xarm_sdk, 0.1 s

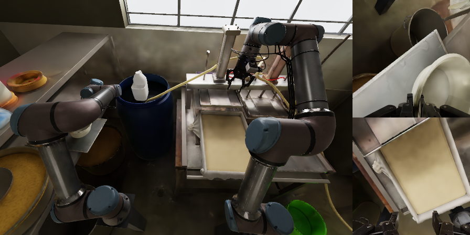R 529 -212 469, -28 13 -95, -42 -91 0, 55. L 506 738 116, -41 32 -85, -67 53 52, 11. Camera -128 57 934, 67 4 -74, 9 -100 2
right.set_servo_cartesian([529.1, -212.0, 468.7, 179.8, 18.1, -25.1])
right.set_gripper_position(533)
left.set_servo_cartesian([505.5, 737.6, 116.1, 148.7, -0.1, -128.1])
left.set_gripper_position(107)

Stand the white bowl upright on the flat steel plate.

right.set_servo_cartesian([529.1, -212.0, 468.8, 179.7, 18.1, -25.1])
right.set_gripper_position(536)
left.set_servo_cartesian([505.4, 744.8, 80.6, 148.6, -0.1, -128.1])
left.set_gripper_position(41)
